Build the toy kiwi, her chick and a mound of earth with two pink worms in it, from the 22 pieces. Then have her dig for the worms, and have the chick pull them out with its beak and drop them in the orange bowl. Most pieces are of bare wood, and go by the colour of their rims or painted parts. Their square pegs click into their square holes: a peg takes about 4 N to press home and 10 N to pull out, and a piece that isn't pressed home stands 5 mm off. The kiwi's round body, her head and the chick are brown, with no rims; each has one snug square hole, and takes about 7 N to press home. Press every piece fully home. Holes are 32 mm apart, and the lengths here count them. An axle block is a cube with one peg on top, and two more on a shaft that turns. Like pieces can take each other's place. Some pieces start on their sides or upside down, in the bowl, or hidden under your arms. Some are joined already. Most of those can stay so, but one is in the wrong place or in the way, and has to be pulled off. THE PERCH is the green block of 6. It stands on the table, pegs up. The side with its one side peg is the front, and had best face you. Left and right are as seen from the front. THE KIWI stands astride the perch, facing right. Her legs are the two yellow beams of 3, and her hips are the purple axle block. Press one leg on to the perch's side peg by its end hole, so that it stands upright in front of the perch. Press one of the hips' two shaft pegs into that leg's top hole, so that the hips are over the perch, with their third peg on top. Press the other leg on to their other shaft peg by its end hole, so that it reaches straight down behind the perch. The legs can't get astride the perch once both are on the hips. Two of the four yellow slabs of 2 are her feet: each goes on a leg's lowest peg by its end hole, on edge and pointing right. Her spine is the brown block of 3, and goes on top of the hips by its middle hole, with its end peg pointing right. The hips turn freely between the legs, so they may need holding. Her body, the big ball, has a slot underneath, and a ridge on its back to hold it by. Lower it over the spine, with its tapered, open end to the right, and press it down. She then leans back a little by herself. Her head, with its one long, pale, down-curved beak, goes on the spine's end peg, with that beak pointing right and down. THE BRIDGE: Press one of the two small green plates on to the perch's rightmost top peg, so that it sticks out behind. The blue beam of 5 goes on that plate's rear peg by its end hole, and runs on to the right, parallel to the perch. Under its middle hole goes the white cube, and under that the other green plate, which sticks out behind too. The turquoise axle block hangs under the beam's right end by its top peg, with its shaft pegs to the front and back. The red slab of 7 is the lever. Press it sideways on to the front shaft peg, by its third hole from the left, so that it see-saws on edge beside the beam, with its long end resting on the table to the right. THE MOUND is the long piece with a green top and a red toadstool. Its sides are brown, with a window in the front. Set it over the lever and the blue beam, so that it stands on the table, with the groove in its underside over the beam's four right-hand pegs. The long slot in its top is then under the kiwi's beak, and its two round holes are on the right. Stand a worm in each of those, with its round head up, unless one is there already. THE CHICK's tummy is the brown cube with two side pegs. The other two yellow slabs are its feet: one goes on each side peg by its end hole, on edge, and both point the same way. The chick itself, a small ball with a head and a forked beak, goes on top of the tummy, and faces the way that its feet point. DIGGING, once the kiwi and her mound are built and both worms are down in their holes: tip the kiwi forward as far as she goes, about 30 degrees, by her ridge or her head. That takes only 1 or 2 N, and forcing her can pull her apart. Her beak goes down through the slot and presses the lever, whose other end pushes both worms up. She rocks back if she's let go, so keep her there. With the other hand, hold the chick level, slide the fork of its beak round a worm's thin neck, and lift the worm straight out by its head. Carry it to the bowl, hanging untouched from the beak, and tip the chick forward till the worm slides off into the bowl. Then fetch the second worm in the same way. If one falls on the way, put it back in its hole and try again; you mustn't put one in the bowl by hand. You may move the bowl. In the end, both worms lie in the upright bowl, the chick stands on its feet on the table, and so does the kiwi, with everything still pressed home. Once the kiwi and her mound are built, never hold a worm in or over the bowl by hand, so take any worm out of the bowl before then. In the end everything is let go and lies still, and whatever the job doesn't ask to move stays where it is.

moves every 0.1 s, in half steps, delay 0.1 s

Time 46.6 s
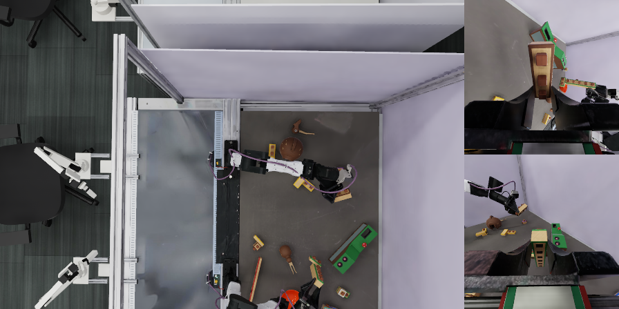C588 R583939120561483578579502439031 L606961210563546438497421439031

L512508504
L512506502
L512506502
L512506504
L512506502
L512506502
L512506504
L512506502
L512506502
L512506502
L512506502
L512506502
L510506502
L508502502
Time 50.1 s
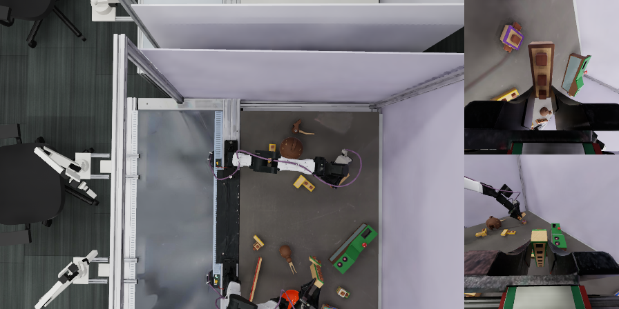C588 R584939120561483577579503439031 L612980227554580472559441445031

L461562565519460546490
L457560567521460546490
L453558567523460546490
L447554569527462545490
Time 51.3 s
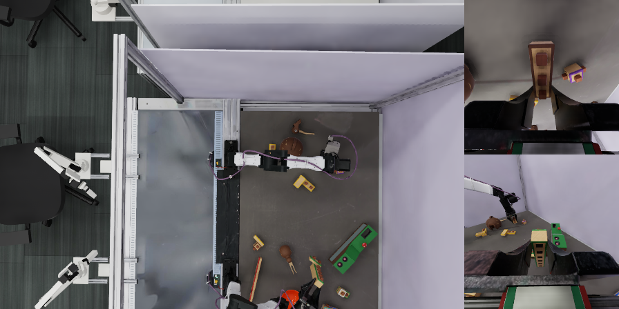C588 R584939120561483577579503439031 L603995248518598512595486473031

L455516531516488524490
L455514531516490522490
L455512531516490522490
L457512531514490522490
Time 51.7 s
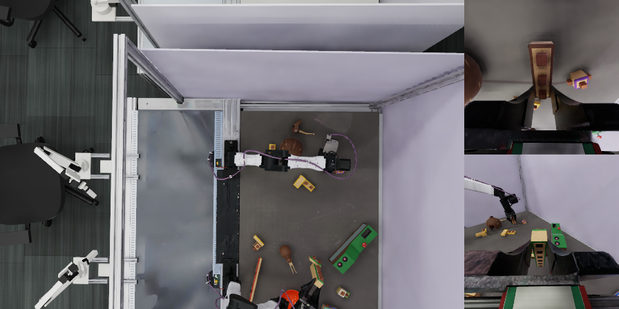C588 R584939120561483577579503438031 L601996251513598518597491477031

L461512527512492520490
L462512523512494520490
L462510519510496518490
L464508515510496516490
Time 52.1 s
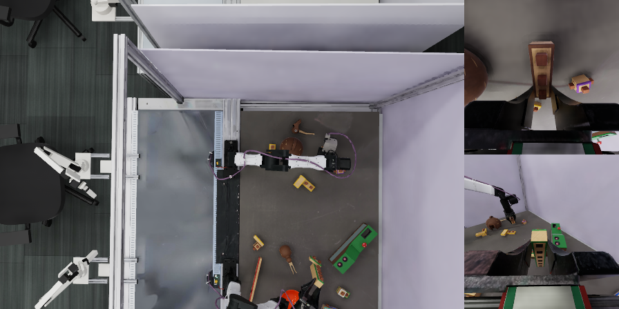C588 R584939120561483577579503438031 L600996253510597521598495480031

L466508515508498516490
L466508513508498514490
L466508513508498514490
L466508513508498514490
L466508513508498514490
L466508513508498514490
L466508513508498514490
L466508513508500514490
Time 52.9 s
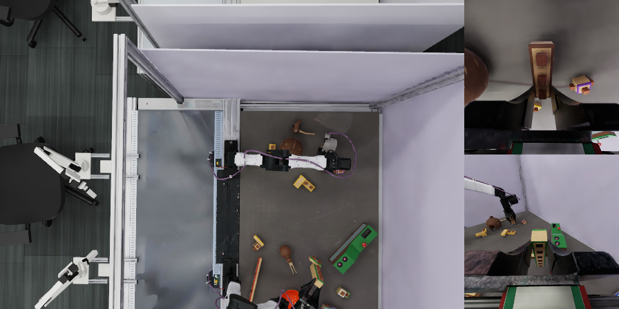C588 R584939120561483577579503438031 L600996253509597521598495480031

L468508511506500514490
L472508509504500512490
L478506504504500510490
L480506504504500508490
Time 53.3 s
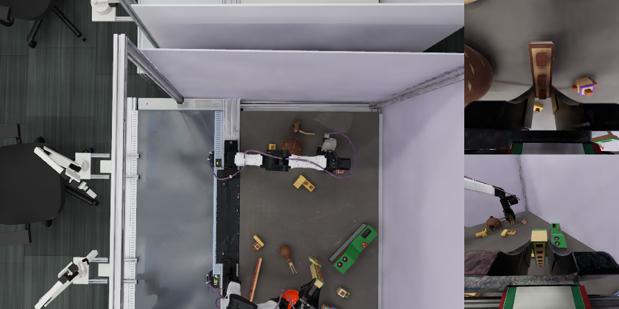C588 R584939120561483577579503438031 L598996254507597523598498481031

L482506504504500508490
L482506504502500508490
L482506502502500508490
L484506502502500508490
L484506502502500508490
L484506502502500506490
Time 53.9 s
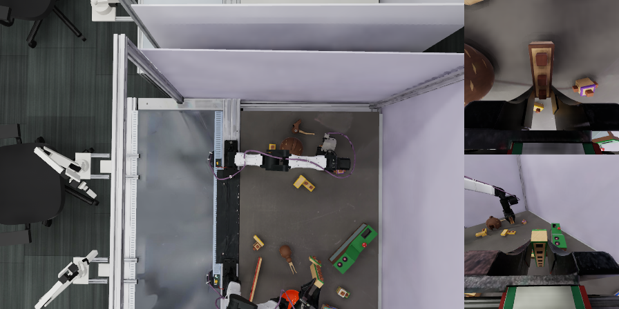C588 R584939120561483577579503438031 L598996254506597523598498481031

L486506502502500506490
L486506502502500506490
L486506502502500506490
L486506502502500506490
L486506502502500506490
L486512502502500506490
L486518502504500506490
L486522502504500504490
L486528502504500506490
L488530500
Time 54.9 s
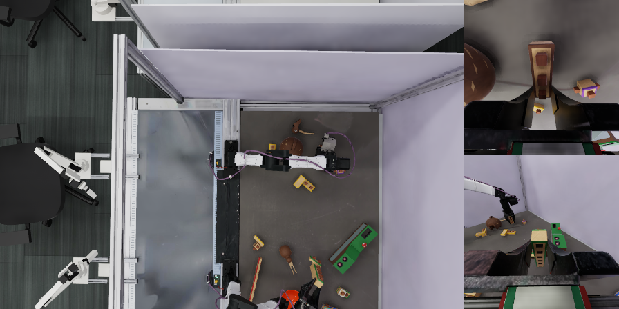C588 R584939120561483577579503438031 L597997254505597524598500481031

L494528500
L494532500502500502490
L492536500
L492532498
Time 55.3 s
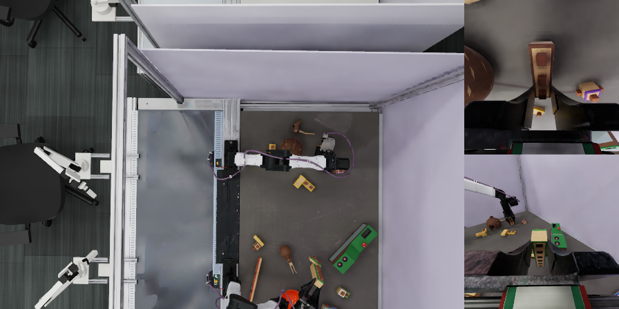C588 R584939120561483577579503438031 L597999255505597525598500481031

L494532498
L494532498
L492534500
L492528500
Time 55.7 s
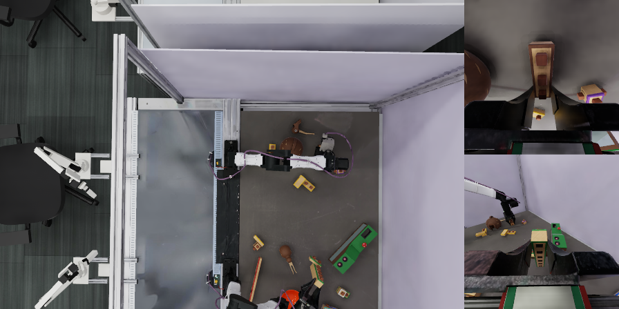C588 R584939120561483577579503438031 L597999255505597525598499482031

L492522500
L490522498
L490522498
L490522498
L500500500500500500490
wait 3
L500500498500500500540
L500500498500500500540
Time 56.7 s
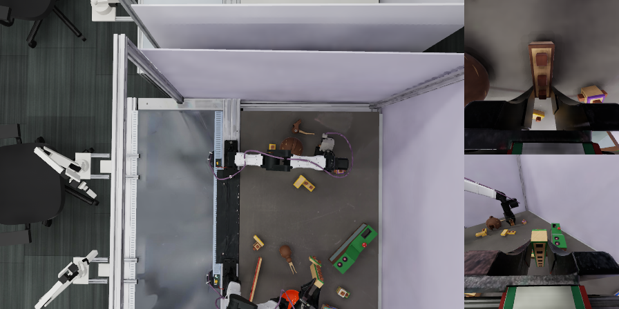C588 R584939120561483577579503438031 L597999255506597525598499482031

L500500498500500500540
L500500498500500500515
L500500498500500500511
L500500498500500500507
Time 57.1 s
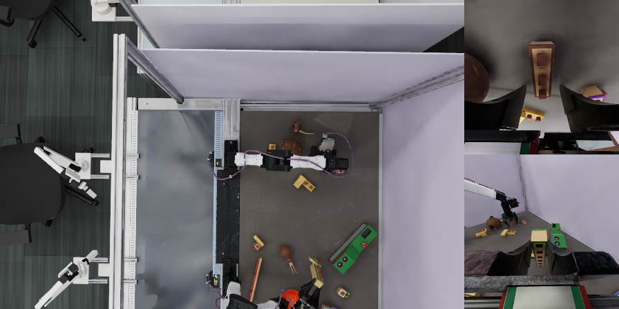C588 R584939120561483577579503438031 L597999255506597525598499482077

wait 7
L500496500
L498490498
L498474494
L498458490500502500500
L496444484500508502500
L490438476500514504500
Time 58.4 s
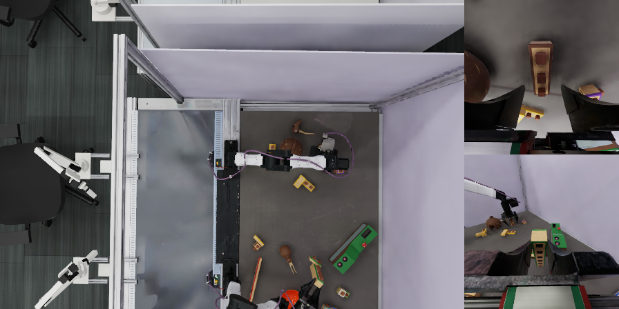C588 R584939120561483577579503438031 L598999255506597525598498482081

L479444468500526510500
L473452463500536514500
L467460461500546518500
L465468463498552520500
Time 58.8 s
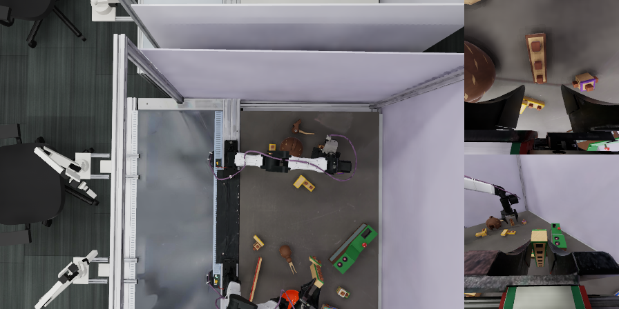C588 R584939120561483577579503438031 L598993252506597525597500475081

L463476463498556522500
L461482463496558524500
L461486461496558526500
L461492459494560526500
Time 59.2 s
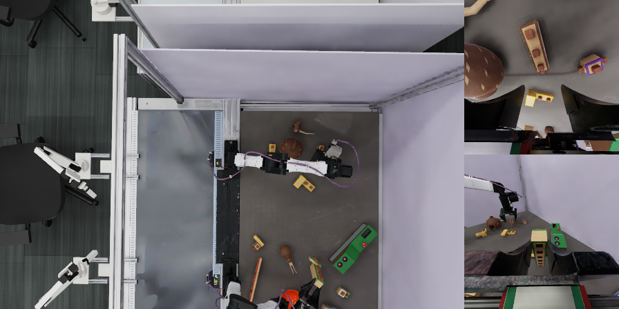C588 R584939120561483577579503438031 L595989248505597525589507454081

L461498461494560526500
L461500461493560526500
L463500463493560526500
L465500463493560526500
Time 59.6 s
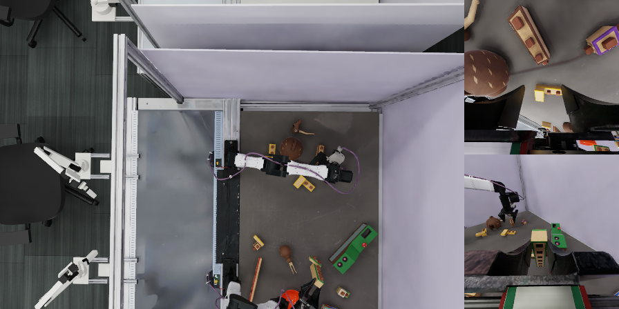C588 R584939120561483577579503438031 L591988244502597523571515432081

L465502463492560524500
L465502463490560524500
L465502465490560524500
L467502467490560524500
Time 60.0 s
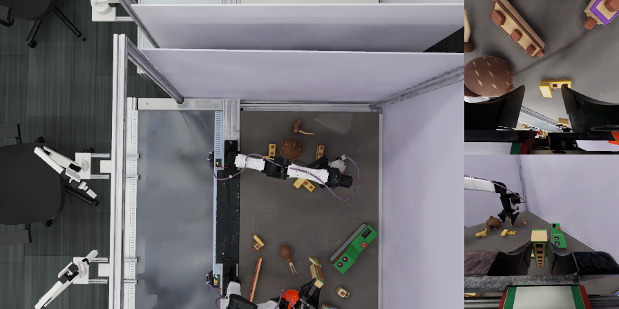C588 R584939120561483577579503438031 L588988240499598522553519418081

L469502467490560524500
L469500467490562524500
L469500467488562524500
L469500469488560524500
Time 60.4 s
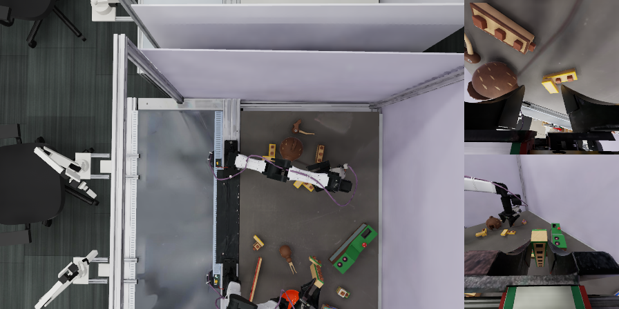C588 R584939120561483577579503438031 L585988237496598521529521407081

L469500469488560524500
L471500471488560524500
L471502469488560524500
L471504469488560524500
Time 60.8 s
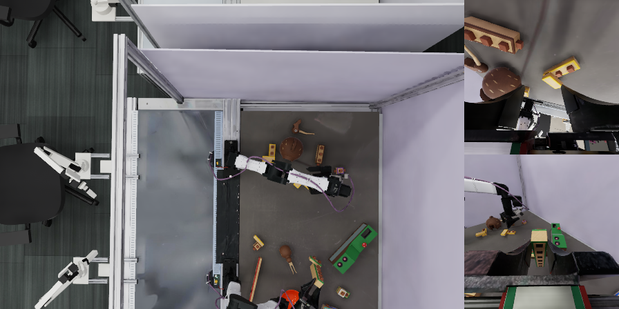C588 R584939120561483577579503438031 L583988234493598520499520402081

L473508471488558524500
L473512471486558524500
L475516470486558524500
L475518470486558524500
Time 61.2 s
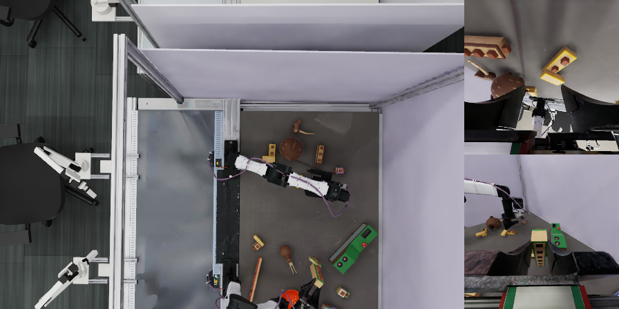C588 R584939120561483577579503438031 L581989232490598519474516405081

L478514476488544520500
L478516476488540520500
L478516478490538520500
L476518480490536520500
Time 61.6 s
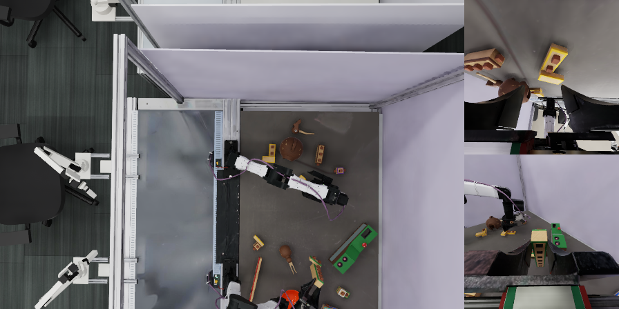C588 R584939120561483577579503438031 L580990230488597519458512410081

L476520476490538520500
L474518477488540520500
L476516480490532518500
L476518482492526518500
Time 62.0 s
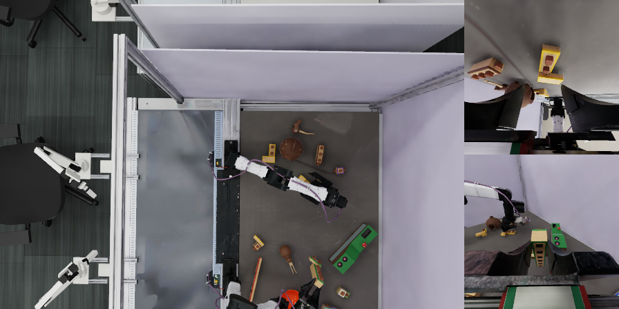C588 R584939120561483577579503438031 L580992229487597519444509417081

L478518484492520518500
L478518486492516516500
L478516486494512514500
L478510486494510512500
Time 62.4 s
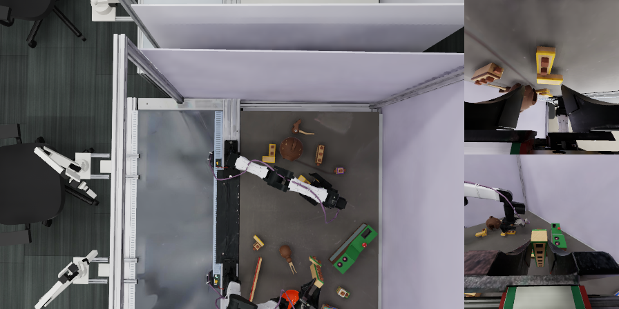C588 R584939120561483577579503438031 L579993228485597519438506422081

L478508486494508512500
L478508486494508512500
L478508486494506512500
L478508486494506512500
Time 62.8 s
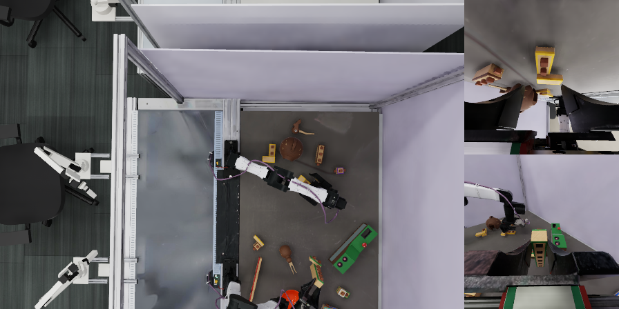C588 R584939120561483577579503438031 L579993228485597519437506422081

L478508486494506512500
L478508486494506512500
L478508486494506512500
L478508486494506512500
L480508488496504510500
L482508492498504510500
L488506498498502506500
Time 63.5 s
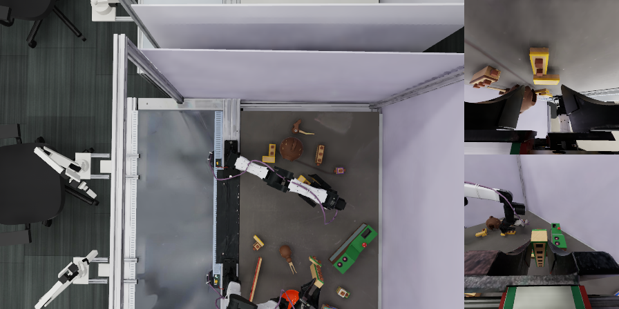C588 R584939120561483577579503438031 L578993226483597517436502424081

L494504502
L496502502
hold
hold
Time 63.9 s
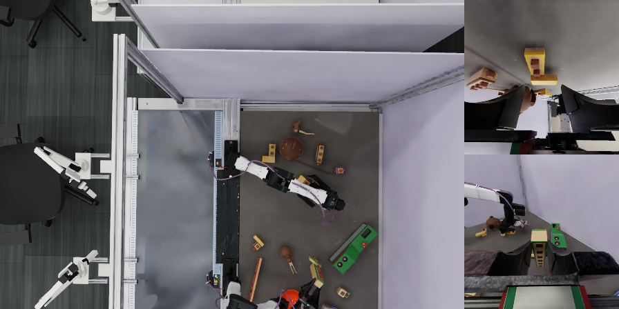C588 R584939120561483577579503438031 L577994226481597517435501424081

L494500502
L490502502500504500500
L488502500
L494496498498506496500
L504486494496504492500
L508482494496502490500
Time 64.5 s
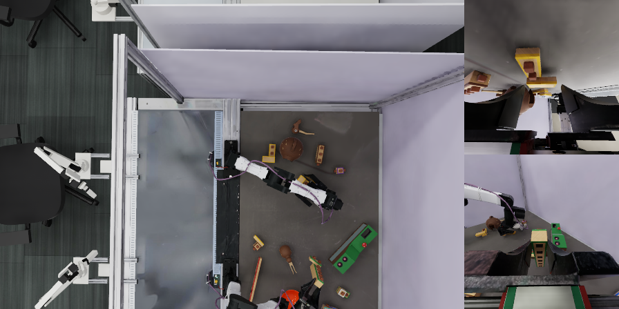C588 R584939120561483577579503438031 L573997227477595519434499425081

L510480496496500488500
L510482496496500488500
L508486498496500488500
L508488498496500488500
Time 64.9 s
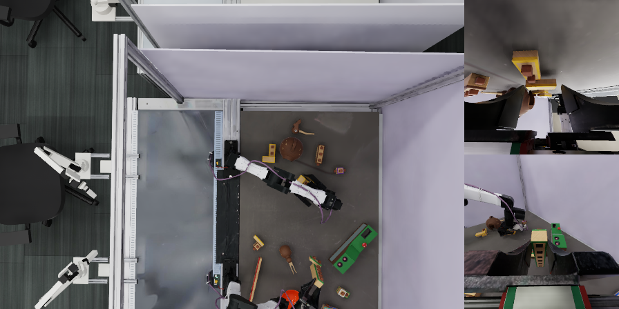C588 R584939120561483577579503438031 L573999227476595519433498425081

L510490498496500488500
L512488498494500486500
L514484496494500486500
L512484498494500486500
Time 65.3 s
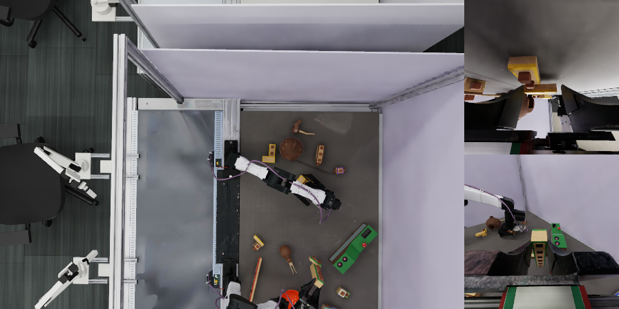C588 R584939120561483577579503438031 L572999227475595520433498426081

L514484498494500486500
L512486498494500486500
L512486498494500486500
L514486498494500486500
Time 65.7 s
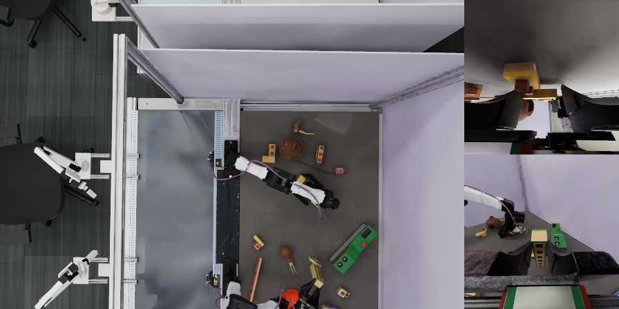C588 R584939120561483577579503438031 L571999228475595520433498426081

L514488498494500486500
L514492500494500486500
L514494500496500486500
L514494500496498488500
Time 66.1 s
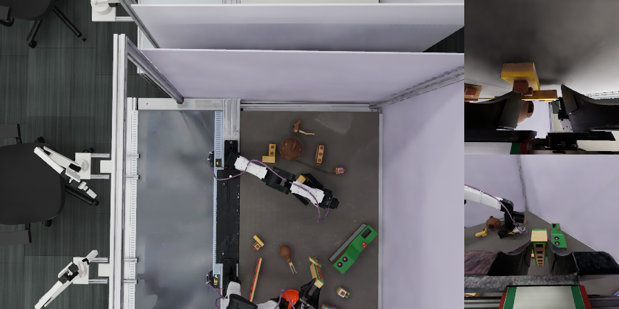C588 R584939120561483577579503438031 L571999228477595519433499426081

L514494498496498490500
L516494498496498490500
L514494498496498490500
L516494498496498490500
L514494498496498490500
L514494498496498490500
L514494498496498490500
L514494498496498490500
L516494498496498490500
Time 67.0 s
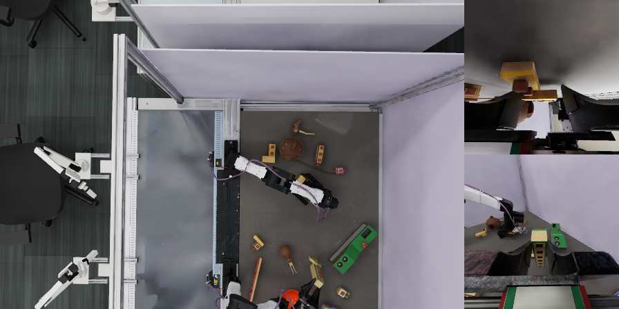C588 R584939120561483577579503438031 L571999228477595519433499426081

L514494498496498490500
L514494498496498492500
L512492498498498492500
L512492498498498492500
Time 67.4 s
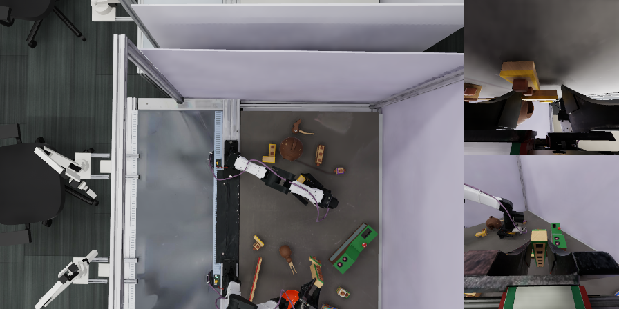C588 R584939120561483577579503438031 L571999228478596519433499426081

L512492500498498492500
L512492500498498492500
L512492498498498492500
L512492498498498492500
L512492498498498492500
L512494500498498494500
L512492498498498494500
L512492498498498492500
L512492498498498492500
L512494498498498492500
L512492498498498494500
L512492498498498494500
L512492498498498494500
L514494498498498492500
L514494498498498492500
L512494498498498492500
L512492500498498494500
L512492498498498494500
L512492498498498494500
L512492498498498494500
L512492498498498494500
L512492498498498494500
L512494498498500494500
L512494498498500494500
L512494498498500494500
L512494498498500494500
L512494498498500494500
L510494496498500494500
L508494496
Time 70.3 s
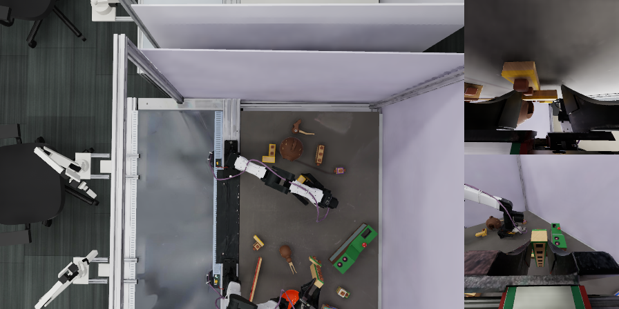C588 R584939120561483577579503438031 L571999228479596518433500426081

L504494498
L500494500
L500494500
L500494500
L500494500
L500494500
L500494500
L500494502
L498494502
